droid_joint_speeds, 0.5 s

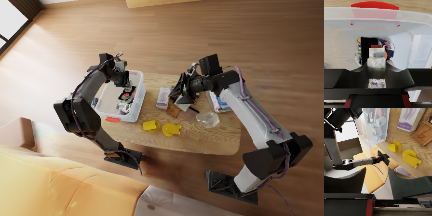R joints 31 114 110 -49 -48 46, 318 49 259, -4 84 -54, 1 -54 -84, 68. L joints 15 107 90 -45 10 9, 424 397 139, 50 -5 -87, 4 -100 8, 35. Camera 54 -2 728, 38 19 -90, 23 -97 -11

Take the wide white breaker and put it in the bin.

[0.00, -0.01, -0.01, 0.01, -0.01, 0.00, 0.21, -0.01, 0.13, -0.10, 0.20, -0.04, 0.03, 1.00]
